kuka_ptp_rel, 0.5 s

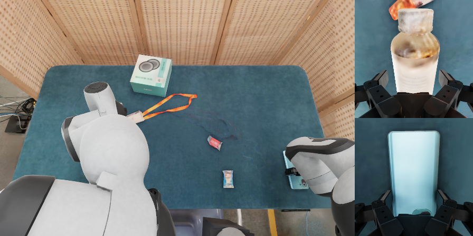R joints -15 15 -22 -152 21 165 -109, 307 -526 12, -1 -1 -100, 12 -99 1, 72. L joints 100 -32 -107 -149 -43 129 -15, 343 253 41, -31 -1 -95, 4 -100 0, 85. Camera 166 -19 859, 37 3 -93, 10 -99 1

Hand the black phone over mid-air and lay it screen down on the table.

R: PTP_REL {A1 -0.04, A2 0.01, A3 -0.01, A4 0.00, A5 0.02, A6 0.01, A7 -0.07}
R: GRIP(57.4)
L: PTP_REL {A1 -0.07, A2 -0.11, A3 0.02, A4 0.03, A5 -0.09, A6 -0.10, A7 0.07}
L: GRIP(85.0)
